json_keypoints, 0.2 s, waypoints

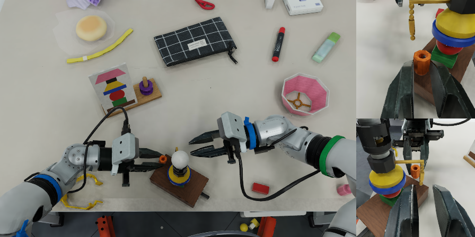R 276 -34 101, 2 97 -26, 100 -2 0, 21. L 271 46 68, -6 -94 -34, -100 6 1, 16. Camera 76 32 671, 43 -7 -90, -15 -99 0
{"right": {"points": [273.9, -150.2, 131.9, 255.8, -33.9, 100.9, 296.8, -34.7, 100.9]}, "left": {"points": [277.9, 158.5, 108.1, 252.8, 46.9, 67.7, 288.6, 44.7, 67.4]}}

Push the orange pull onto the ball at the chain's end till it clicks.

{"right": {"points": [273.9, -150.2, 131.7, 256.4, -33.8, 101.0, 296.2, -34.6, 101.0]}, "left": {"points": [282.3, 155.9, 106.4, 269.3, 41.1, 72.5, 289.3, 40.5, 72.6]}}
